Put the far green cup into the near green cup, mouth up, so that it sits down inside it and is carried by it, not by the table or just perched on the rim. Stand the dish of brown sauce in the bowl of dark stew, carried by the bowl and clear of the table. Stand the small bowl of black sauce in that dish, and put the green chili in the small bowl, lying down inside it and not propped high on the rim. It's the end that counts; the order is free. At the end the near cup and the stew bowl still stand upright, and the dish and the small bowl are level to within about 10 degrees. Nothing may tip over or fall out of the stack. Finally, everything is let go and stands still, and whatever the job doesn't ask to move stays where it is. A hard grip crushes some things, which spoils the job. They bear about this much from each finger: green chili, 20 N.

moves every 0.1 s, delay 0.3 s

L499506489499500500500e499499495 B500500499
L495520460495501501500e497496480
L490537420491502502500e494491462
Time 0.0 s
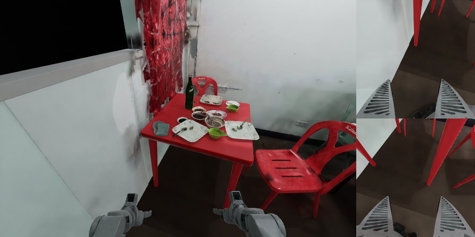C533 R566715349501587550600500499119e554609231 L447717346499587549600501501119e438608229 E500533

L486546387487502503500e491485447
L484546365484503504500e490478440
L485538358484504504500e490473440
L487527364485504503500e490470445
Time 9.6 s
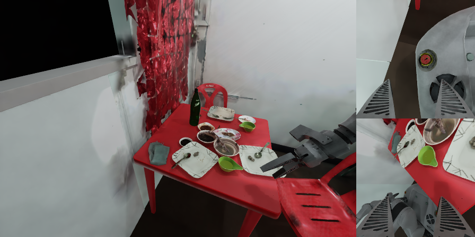C532 R587618340432573500571566524119e630545268 L436736264495598519599506492119e430587195 E500533

B522496502
B522496502
B522496502
B522496502
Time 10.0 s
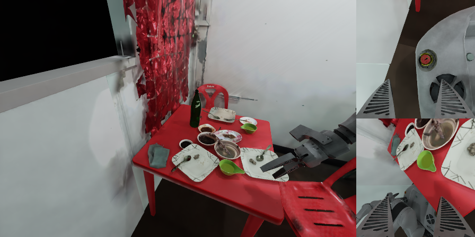C533 R587624338432573499571566524119e630552266 L436742260495598519599506492119e430594192 E500533

B522496502
B522496502
B522496502
B522497502
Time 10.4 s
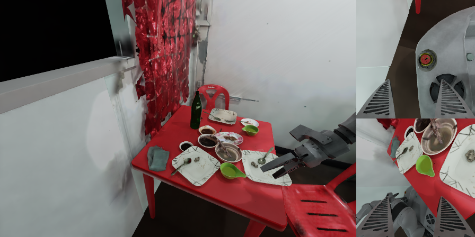C533 R587623341432573499571566525119e631551269 L438741262495598518600506493119e432593194 E500533

B522497502
B522496502
B522496502
B522496502
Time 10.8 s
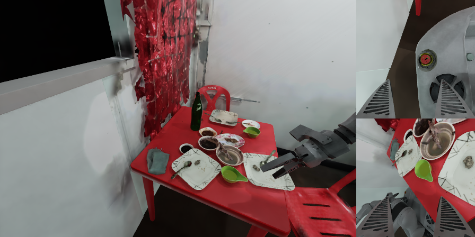C533 R588622339432573499571566525119e631549267 L437740261495598518600506492119e431591193 E500533

B522496502
B522496502
B522496502
B522496502
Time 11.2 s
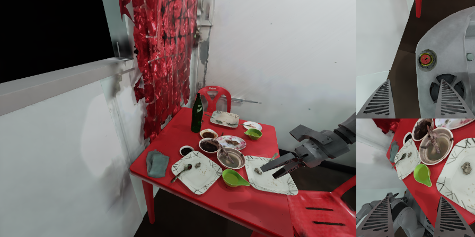C533 R588624339432573499571566525119e632552267 L438742261495598518600506493119e432594192 E500533

B522496502
B522496502
B522496502
B522496502
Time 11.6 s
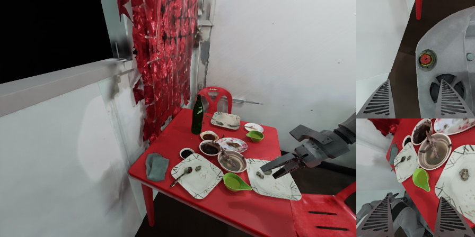C533 R587620340432573499571566525119e630548268 L437738261495598518600506493119e431590193 E500533

B522496502
B522496502
B522496502
B522496502
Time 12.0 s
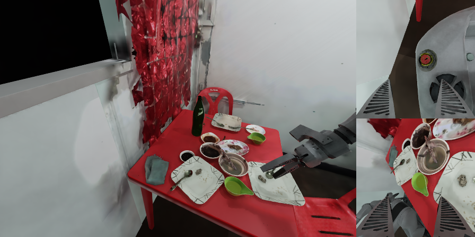C534 R588626341432573499571566525119e632553269 L438744262495598518600506493119e433595194 E500533

B522496502
B522496502
B522496502
B522496502
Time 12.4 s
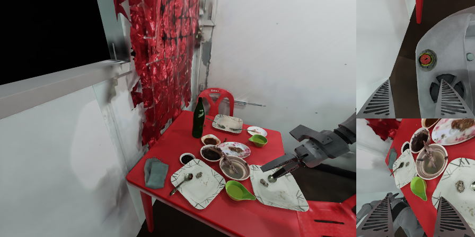C533 R589622337432573499571566525119e632550266 L439740260495598518600506493119e433592191 E500533

B522496502
B522496502
B522496502
B522496502
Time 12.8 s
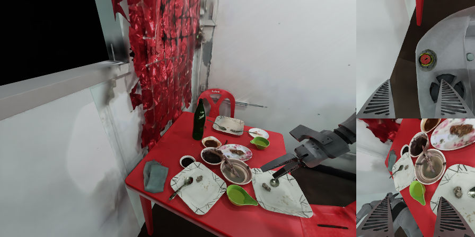C533 R587627337432573499571566525119e631555266 L438745259495598518600506493119e432597190 E500533

B522496502
B522496502
B522496502
B522496502
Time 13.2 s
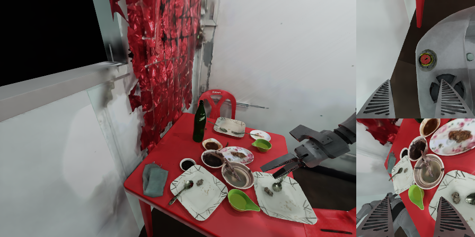C533 R586623342432573499571566524119e629551270 L436741265495598519599506492119e430593196 E500533

B522496502
B522496502
B522496502
B522496502
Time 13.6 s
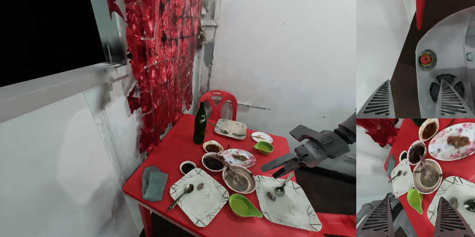C532 R588620339432573499571566525119e632548267 L439738260495598518600506493119e433590191 E500533

B522496502
B522496502
B521496502
B522496502
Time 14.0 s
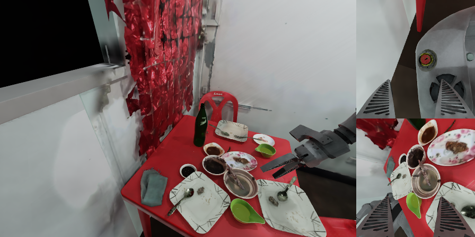C533 R588624340432573499571566525119e632551268 L438741262495598518600506493119e432593193 E500533

B521496502
B522496502
B522496502
B522496502
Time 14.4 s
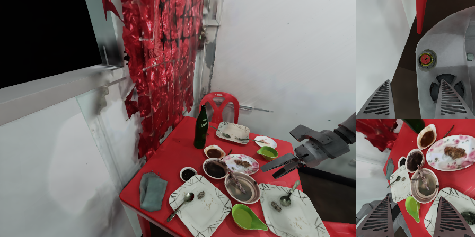C533 R588624341432573499571566525119e631552269 L438742262495598518600506493119e432594194 E500533

B522496502
B522496502
B522496502
B522496502
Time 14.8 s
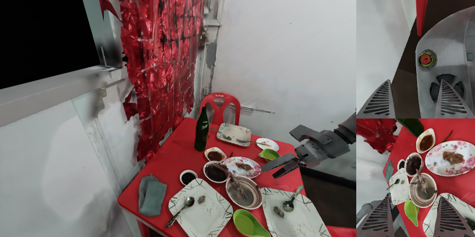C533 R587621339432573499571566525119e630549267 L437739262495598519600506492119e431591193 E500533

B522496502
B522496502
B522496502
B522496502
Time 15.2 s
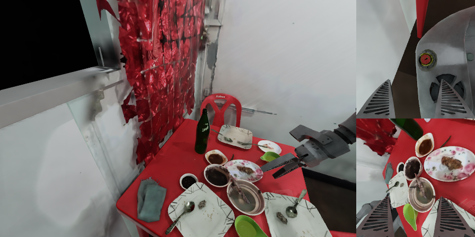C533 R587622341432573499571566525119e631549270 L437740263495598518600506493119e431591195 E500533

B522496502
B522496502
B522496502
B522496502
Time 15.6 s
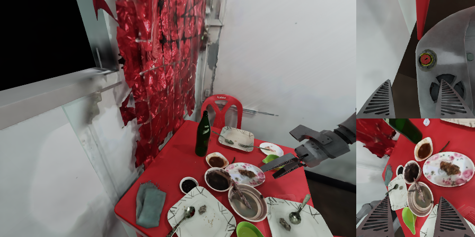C532 R588619342432573499571566524119e630547269 L437737265495598519599506492119e431589196 E500533

B522496502
B522496502
B517497502
B512497501
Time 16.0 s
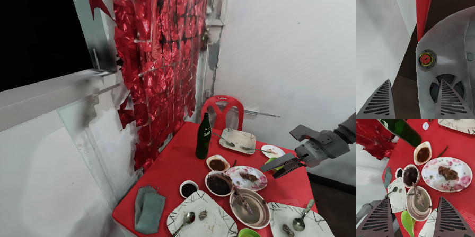C533 R588623338432573500571566523119e630551266 L436741263495598519599506491119e429593195 E500533

B507498500
hold
hold
hold
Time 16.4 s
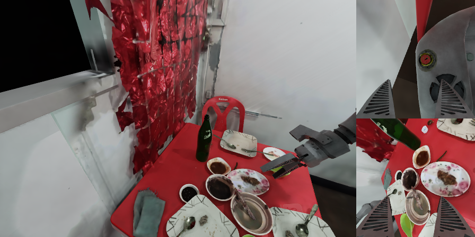C533 R588627337432573500571566524119e631555264 L437745260495598519599506492119e430597192 E500533

hold
R499501500e500500500
R495504502501499499500e500500501
R488507505502497499500e498501504
R481510509504495499500e497503508
R474512513505493500500e496503511
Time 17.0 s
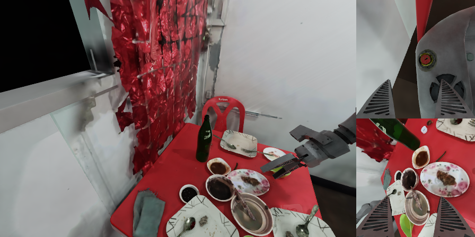C533 R588628337432574500571566524119e630555265 L437745260495598519599506492119e430597192 E500533

R468515515506493499500e494503513
R462512523508493499500e494502516
R458515522508492498500e492501518
R455512526509492498500e492499520
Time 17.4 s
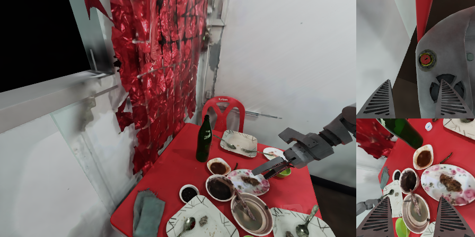C533 R580634340434575498571563532119e629556267 L437745260495598519599506492119e430597192 E500533

R451508529510493498500e491497521
R449507531511495497500e491496521
R449505530511496497500e490493521
R452505527510497496500e490490522
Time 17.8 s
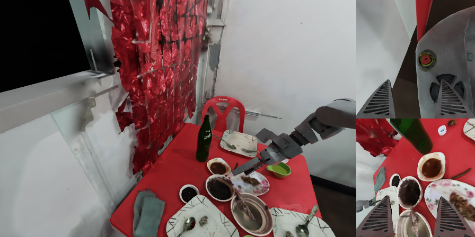C533 R564642348436577500569557545119e626556274 L437745260495598519599506492119e430597192 E500533

R457503528510498495500e489488523
R462501527509500494500e489485522
R469502525508502493500e489483521
R478502524508503491500e490481520
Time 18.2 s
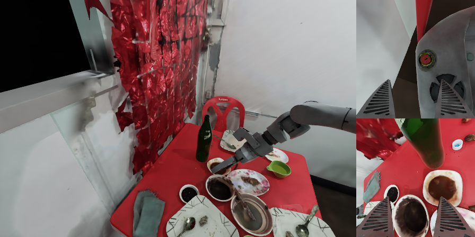C533 R546647358441581507570546554119e623554282 L437745260495598519599506492119e430597192 E500533

R488502521507504490500e491479518
R497502518506505489500e491478516
R506502517505506489500e492478514
R513501515505507489500e493479511
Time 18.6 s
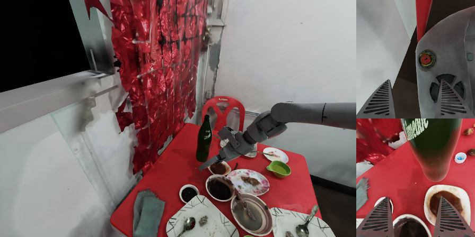C533 R537651366452586517577532554119e619548289 L437745260495598519599506492119e430597192 E500533

R519500513505507488500e494480509
R521499510504506489500e494481508
R522498508503506490500e495483506
R520497507502505492500e496486505
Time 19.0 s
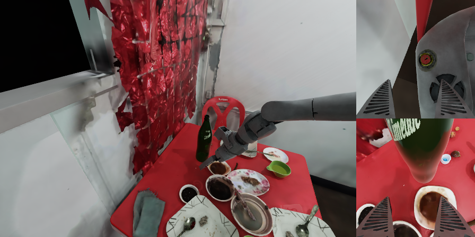C533 R542655371470592526587515547119e617540294 L437745260495598519599506492119e430597192 E500533

R515497505501504494500e497489503
R509498503501502497500e498493502
R503499501e500497500
hold
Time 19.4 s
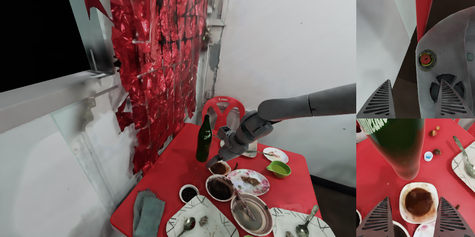C533 R551655373485594530591502540119e615534296 L437745260495598519599506492119e430597192 E500533

hold
hold
hold
R501504501500498500500
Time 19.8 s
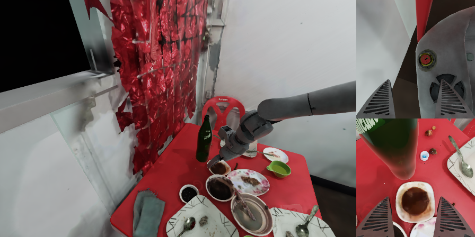C533 R553655374487594531592500539119e615533296 L437745260495598519599506492119e430597192 E500533

R502510502500496500500
R502515500500497499500
R502519495
R501518496
R501518496
R500515496
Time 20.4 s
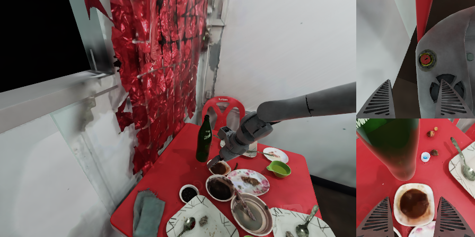C533 R553657375486594532590499543119e614534297 L437745260495598519599506492119e430597192 E500533

R501513496
R501508497499500500495
R501506496499500500495
R501504497499500500491
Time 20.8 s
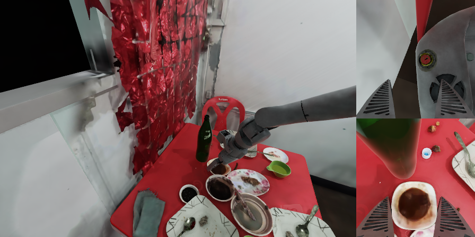C533 R553662375486594532590499543119e614536298 L437745260495598519599506492119e430597192 E500533

R501504497499500500491
R501504497499500500491
R501504496499500500491
R500504496499500500495
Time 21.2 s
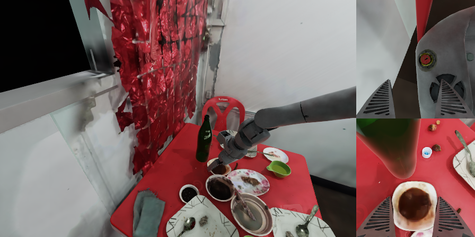C533 R553663375486594532590499543110e613536298 L437745260495598519599506492119e430597192 E500533

R500504496499500500495
R500500497499500500495
R500497497499500500506
R501492497
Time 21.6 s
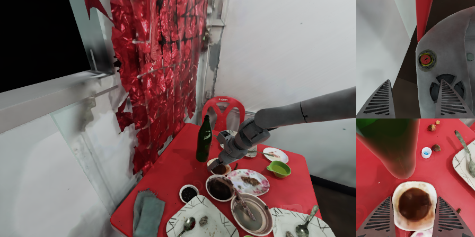C533 R553663375485594532590500543110e613536298 L437745260495598519599506492119e430597192 E500533

R500486497
R500483501
R500486502
R500486502
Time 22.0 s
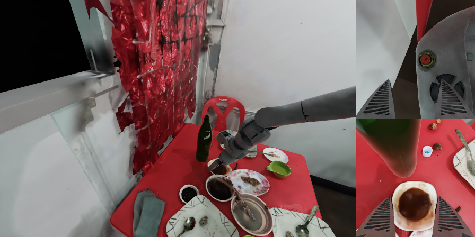C533 R553662374485594531590500543110e614536297 L437745260495598519599506492119e430597192 E500533

R500484502
R500481502
R499485503
R499491503
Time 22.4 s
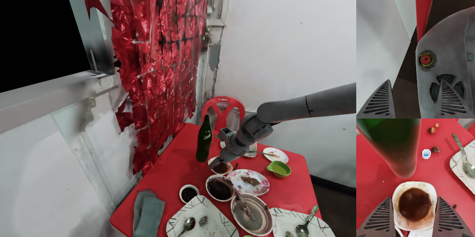C533 R553657374486594530590500543110e615533297 L437745260495598519599506492119e430597192 E500533

R499495502
R499496501
R499497501
R499497501
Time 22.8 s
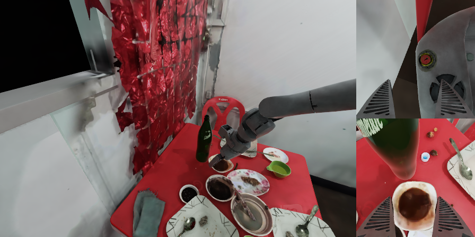C533 R554653374486594531590500543110e615531296 L437745260495598519599506492119e430597192 E500533

R499497502
R499498501
hold
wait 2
R500499499501498500500e501499499
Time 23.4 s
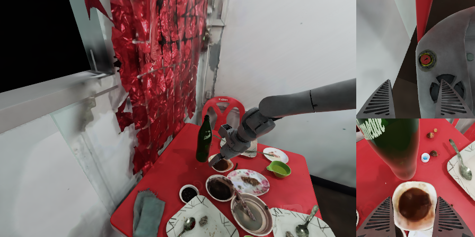C533 R553653374486594531590500543110e615531296 L437745260495598519599506492119e430597192 E500533

R499496496502494500500e504496495
R498493492502489500500e508493491
R496489486502484501500e511490487
R497489477502481501500e513488483
R497487469501478501500e515487479
R496486464501477500500e515488478
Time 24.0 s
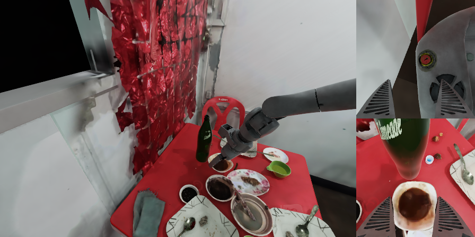C533 R552651372482593531585499553110e617529293 L437745260495598519599506492119e430597192 E500533

R497487460500477500500e514490477
R498489457499478500500e513492478
R500490460499480499500e511494479
R501492466499483498500e509497483
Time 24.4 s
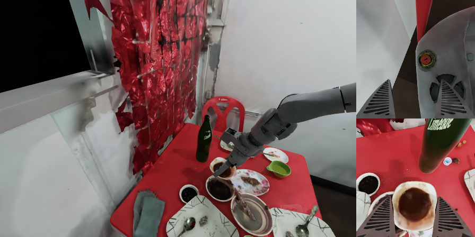C533 R551647358473593525564499577110e623525286 L437745260495598519599506492119e430597192 E500533

R501494473499487499500e506498487
R501497482499492499500e504499491
R500498494500497500500e502500497
hold
